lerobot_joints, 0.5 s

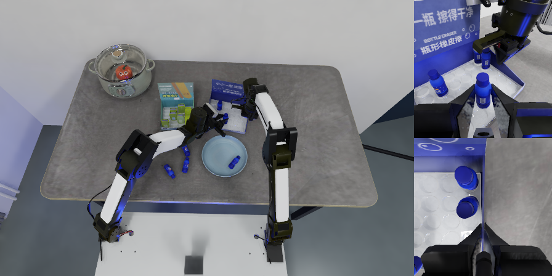R joints 10 136 122 -62 5 21, 512 -234 39, 20 -5 -98, -22 -97 0, 2. L joints -38 134 88 24 13 6, 481 -120 74, 56 -74 -38, -79 -61 2, 21. Camera -106 -33 981, 47 -1 -88, 2 -100 2
{"right_j1.pos": 9.8, "right_j2.pos": 136.0, "right_j3.pos": 121.6, "right_j4.pos": -62.1, "right_j5.pos": 4.8, "right_j6.pos": 21.4, "right_grip.pos": 2, "left_j1.pos": -37.8, "left_j2.pos": 133.7, "left_j3.pos": 88.0, "left_j4.pos": 24.1, "left_j5.pos": 13.1, "left_j6.pos": 6.0, "left_grip.pos": 24}

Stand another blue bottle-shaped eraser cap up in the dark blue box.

{"right_j1.pos": 9.8, "right_j2.pos": 136.0, "right_j3.pos": 121.6, "right_j4.pos": -62.1, "right_j5.pos": 4.8, "right_j6.pos": 21.4, "right_grip.pos": 1, "left_j1.pos": -38.5, "left_j2.pos": 139.7, "left_j3.pos": 97.3, "left_j4.pos": 21.4, "left_j5.pos": 12.4, "left_j6.pos": 5.8, "left_grip.pos": 10}
